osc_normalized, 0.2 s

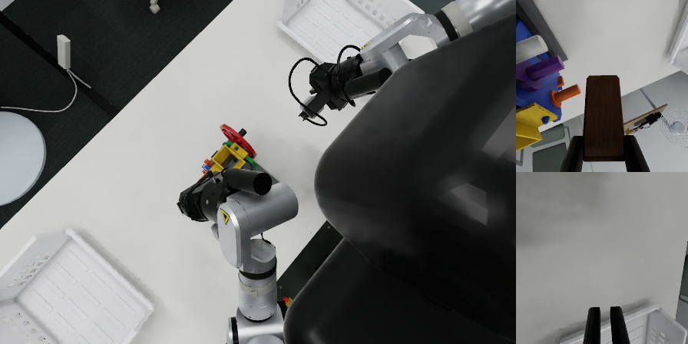R 293 -294 178, 42 11 -90, 90 1 43, 11. L 333 110 255, 58 18 -79, 18 92 34, 38. Camera 170 86 932, 13 -14 -98, -75 -66 0

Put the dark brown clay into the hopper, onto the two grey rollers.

[0.000, 0.000, 0.000, 0.000, 0.000, 0.000, 0.76, 0.001, -0.145, 0.176, -0.249, -0.136, 0.121, 0.28]
